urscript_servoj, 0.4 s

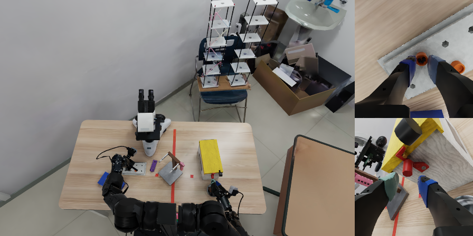R joints -33 40 -10 79 71 36 30, 226 -227 133, 93 31 -18, 9 -69 -72, 25. L joints -40 -32 36 36 -30 -31 40, 343 273 28, 24 -14 -96, -51 -86 0, 15. Camera -104 -26 1325, 52 1 -85, 3 -100 1
servoj([-0.5840, 0.7054, -0.1791, 1.3838, 1.2406, 0.6228, 0.5196]) # right
rq_move(191) # right
servoj([-0.6945, -0.5662, 0.6337, 0.6268, -0.5164, -0.5446, 0.6965]) # left
rq_move(218) # left

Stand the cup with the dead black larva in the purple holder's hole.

rq_move(189) # right
servoj([-0.6803, -0.5798, 0.6210, 0.6673, -0.5319, -0.5341, 0.7266]) # left
rq_move(233) # left
